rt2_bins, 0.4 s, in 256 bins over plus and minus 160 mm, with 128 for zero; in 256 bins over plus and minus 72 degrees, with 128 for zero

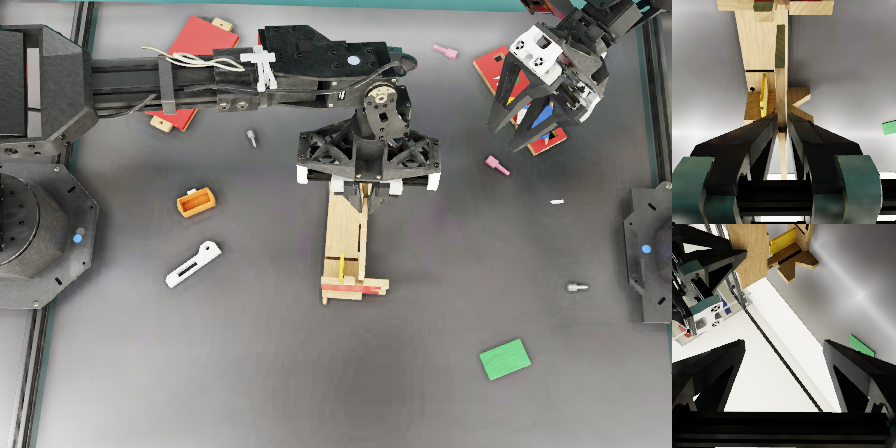R 108 -167 178, -59 63 -50, 3 -60 -80, 60. L 29 -6 136, -26 1 -97, -2 -100 0, 6. Camera -173 14 812, 25 2 -97, 3 -100 -1

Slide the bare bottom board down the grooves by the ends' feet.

0 128 128 128 128 128 128 0 129 129 119 128 128 128 255
